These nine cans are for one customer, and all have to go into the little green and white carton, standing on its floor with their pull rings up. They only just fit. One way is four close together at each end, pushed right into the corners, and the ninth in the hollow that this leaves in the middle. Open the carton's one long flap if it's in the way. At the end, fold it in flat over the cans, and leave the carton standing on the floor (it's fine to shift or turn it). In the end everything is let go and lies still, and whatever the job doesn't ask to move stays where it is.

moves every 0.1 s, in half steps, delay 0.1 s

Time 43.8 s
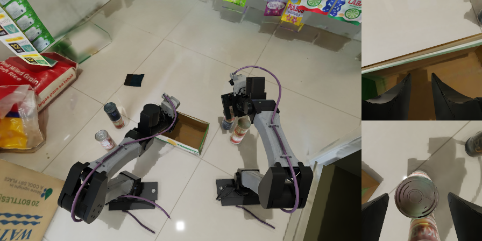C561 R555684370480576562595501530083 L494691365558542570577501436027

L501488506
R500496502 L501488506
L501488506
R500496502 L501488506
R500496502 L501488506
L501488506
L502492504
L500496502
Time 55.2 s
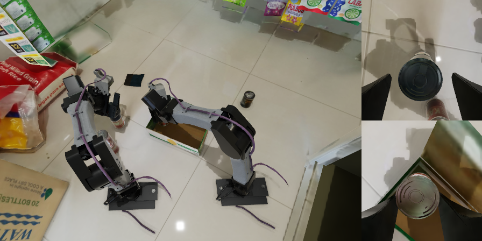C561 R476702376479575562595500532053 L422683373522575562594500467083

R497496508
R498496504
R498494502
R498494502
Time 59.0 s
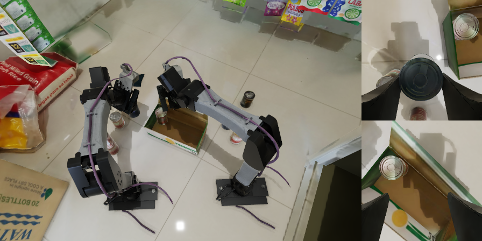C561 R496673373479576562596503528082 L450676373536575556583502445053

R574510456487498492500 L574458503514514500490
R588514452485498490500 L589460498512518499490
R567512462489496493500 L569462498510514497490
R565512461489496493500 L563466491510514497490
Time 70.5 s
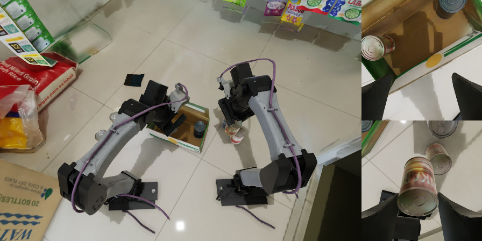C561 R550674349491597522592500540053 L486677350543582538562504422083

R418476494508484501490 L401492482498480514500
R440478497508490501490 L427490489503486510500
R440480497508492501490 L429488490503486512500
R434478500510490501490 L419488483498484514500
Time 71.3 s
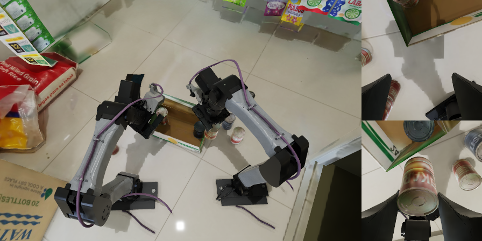C561 R528674345487598516581501559053 L462674346526588540576507436083

R431478504511482505490 L408488477496484514500
R447478504509486505490 L431488484501490512500
R451482504509490505490 L434490482501492512500
R449486504509492505490 L424490477496488514500
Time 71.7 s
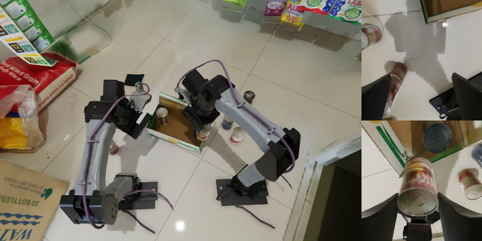C561 R520675344486598514575501566053 L450672344517590541582510443083

R441490501509492505490 L410488473494484515500
R455486503509496505490 L434492482497492512500
R467490504509498505490 L436496480494488515500
R475492507511500507490 L436500478490486515500
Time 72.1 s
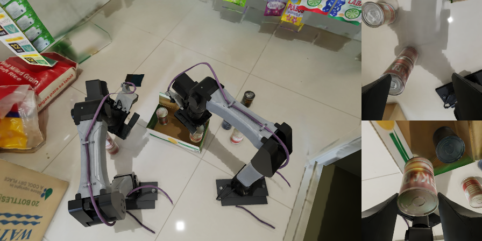C561 R513677344485598513571502570053 L438670341509591541586514451083

R479494506511500505490 L438498479490482515500
R488494501508500503490 L444500479492488513500
R496496498 L452504478493492509500
R496494500 L456504479493494507500
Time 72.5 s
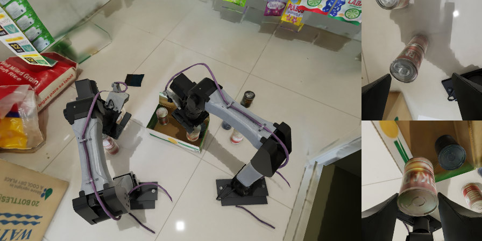C561 R511677344482597515570502571053 L430669340501592539589517458083

R496494500 L464504482493496505500
R496494500 L472504485493498505500
R496494500 L478508485496500504500
R496494500 L480510484496500504500
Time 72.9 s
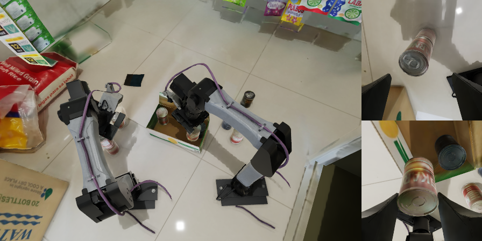C561 R511677344482597515570502571053 L425669338497593538590519461083

R498494500 L480512484
R498494500 L482516486494500501500
R498494500 L487516486
R498494500 L493516489
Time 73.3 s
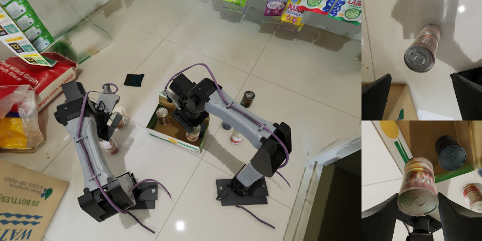C561 R511677344482597515570502571053 L422669338495593537590520461083

R500494500 L497514490
R500494500 L497514490
R500494500 L497514490
R500494500 L497514490
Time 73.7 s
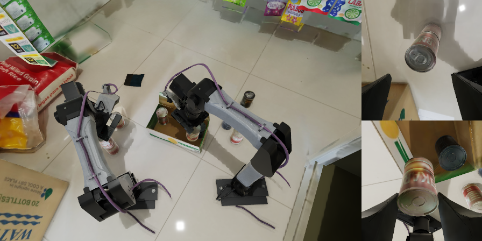C561 R511677344482597515570502571053 L422669338495593537590520460083

R500494500 L499514490
R500494500 L499514490
R500492500 L499514490
R500494500 L501514490
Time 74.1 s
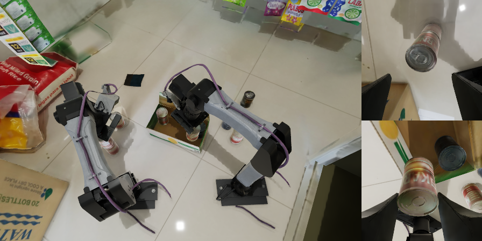C561 R510678344483597516571501571053 L422669337495593537590520461083

R500494500 L501514490
R500494500 L501514490
R500494498 L501514490
R502494498 L501514490
R502494498 L501514490
R502494498 L501514490
R500492500 L503512492
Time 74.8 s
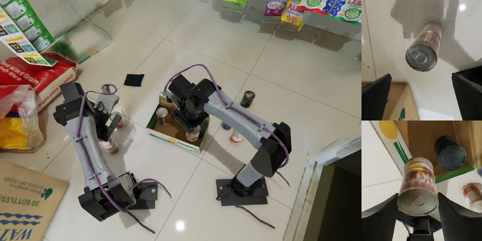C561 R510678344483597517571500571053 L421670337495593536590520461083

R500492500 L503508494
R500492500 L502504496
R500492500 L502502498
R500492500
R500492500
R500494500
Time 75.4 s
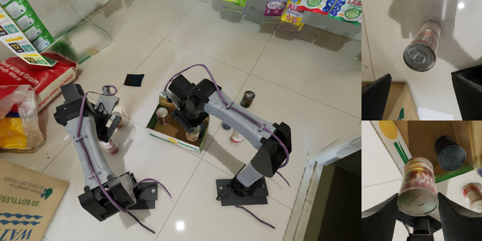C561 R511677344483597517571500571053 L421671336496593535590519460083

hold
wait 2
R504514504496500496490 L500518504491500495500
R509528511491500491490 L495536507483500490500
R507548511486500486490 L493552511473500487500
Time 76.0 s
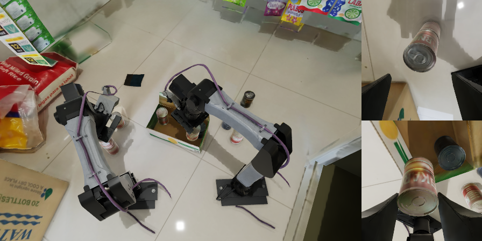C561 R511677344482597517571500571053 L421672337497594533590517460083

R501568510480498480490 L493558511472500485500
R505584509482498484490 L495550511475500487500
R510588503489498489490 L495542507479500489500
R514564500493498493490 L497524506487500492500
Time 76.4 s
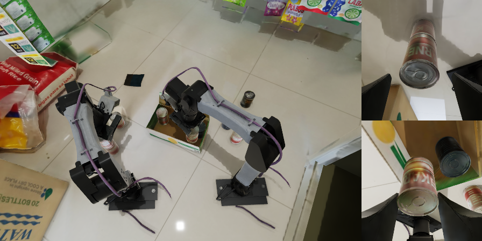C561 R510685345488599512571500571053 L420681339504598519591504458083

R516554498495498495490 L498512504494500497500
R514548500498498500490 L500502502
R516546498
R519534496498498500490
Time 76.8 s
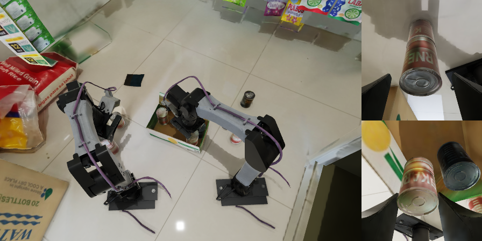C561 R511696345489599511570500571053 L420683339506599515591500458083

R516524500
R516520498
R516520498500498500490
R514516498
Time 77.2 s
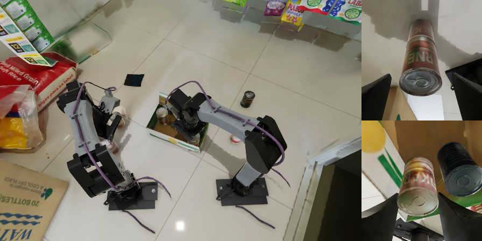C561 R512699344488599512570500571053 L420683339506599515591500458083

R519514496
R521514494
R521512496
R516510498
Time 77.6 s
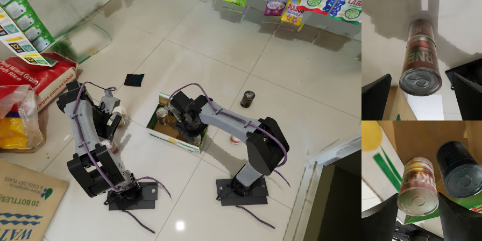C561 R513700344488598513570499572053 L420683339506599515591500458083

R510508499
R508506499
R508506501
R508506501
R508506501
R508506501
R508506501
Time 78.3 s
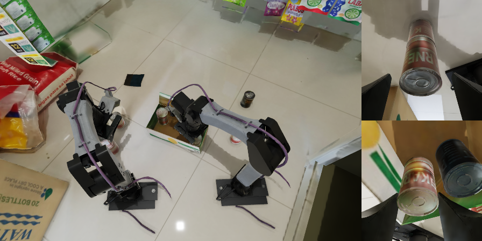C561 R514701344488598513570499572053 L420683339506599515591500458083

R506504499
R504502498
R504502498
R504502498
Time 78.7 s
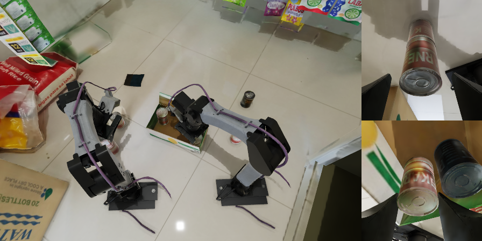C561 R514701344488599513570499572053 L420683339506599515591500458083

R504502498
R504502498
R504502498
hold
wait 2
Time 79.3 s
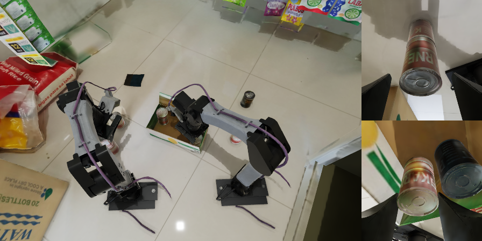C561 R515701344488599512569500572053 L420683339507599515591500458083

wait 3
R500500498500500500514 L498500500500500500460
R500500498500500500505 L498500500500500500460
L500500500500500500475
L500500500500500500488
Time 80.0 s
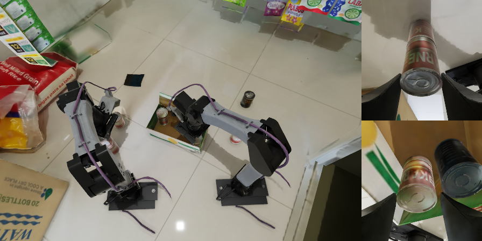C561 R515701344488598513569499572058 L420683339506599515591500458053

L500500500500500500488
L500500500500500500488
hold
R498482500505500507500 L502480496509500505490
R498460502513500514500 L505460493519500510490
R496430502518500518500 L513434495521502511490
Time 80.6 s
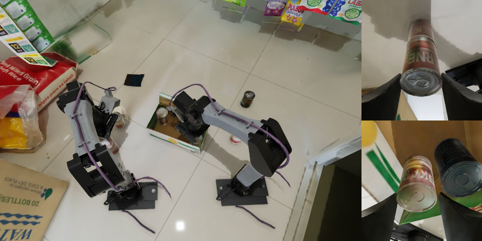C561 R515699344486598515569499572058 L420682339505598516591502458053

R494412503520500520500 L518416498521506511490
R508414519516504514525 L529434509513514508490
R518416538515506512525 L536456516509522505490
R536440557517512510514 L547476516506528503490
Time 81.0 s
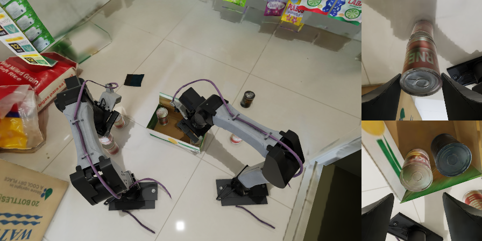C561 R518687345480595522571499570082 L424673340503597523587508452053

R547462564519514510500 L548482516504530502490
R545476560519512510500 L545484515504530502490
R550484558517510510500 L544484517504528502490
R554494553513510508500 L546486518504528502490
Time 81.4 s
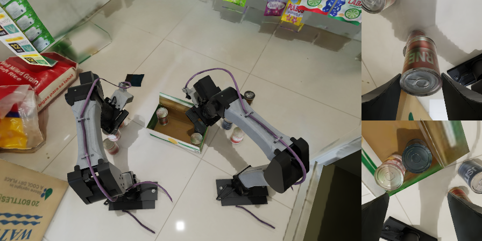C561 R527683355479592534579496562082 L432672343507597522578508439053

R558500555513510508500 L550488520504530502490
R538500539509504505500 L535490514504522502490
R538498539509502505500 L534490516504520502490
R543496545511504507500 L538490519504524502490
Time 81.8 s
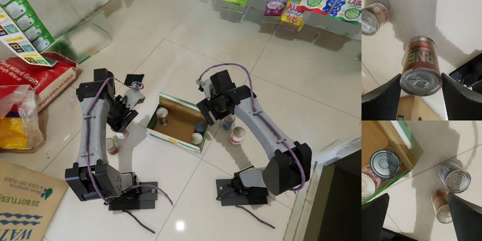C561 R536683362480589540583494555082 L440672345510598520569508428053

R556496557513508508500 L548488524504528500490
R538500539509504507500 L534488520504520500490
R536502540509504507500 L536488520504522500490
R541504545509506507500 L542488521504526500490
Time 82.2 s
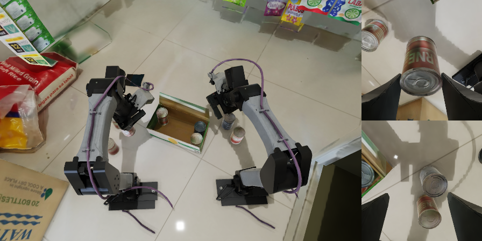C561 R545682369480586547587493549082 L446672347512598517560507421053

R554504557511510507500 L552490524504530500490
R538510541505504505500 L536490518506522501490
R537512543503504506500 L536490520506522501490
R542508551507506507500 L542488523506526499490
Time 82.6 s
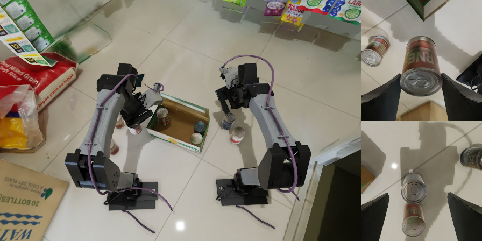C561 R554682377482582554590492542082 L453673350514598515548506413053

R555504563511510507500 L551488528506530499490
R537500549509506507500 L540488523506524499490
R536496551509504507500 L536488520506524499490
R543490561513506508500 L536488520506526499490
